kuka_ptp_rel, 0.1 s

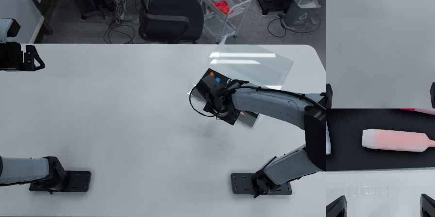R joints 37 92 52 -45 25 69, 263 -239 57, 33 -29 -90, -55 -83 7, 75. L joints 14 78 98 -84 7 11, 275 396 309, 45 -1 -90, 1 -100 2, 98. Camera -91 -9 733, 47 0 -88, 1 -100 0

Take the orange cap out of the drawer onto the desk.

R: PTP_REL {A1 -0.60, A2 -1.01, A3 3.82, A4 -4.44, A5 -0.09, A6 -0.80}
R: GRIP(89.5)
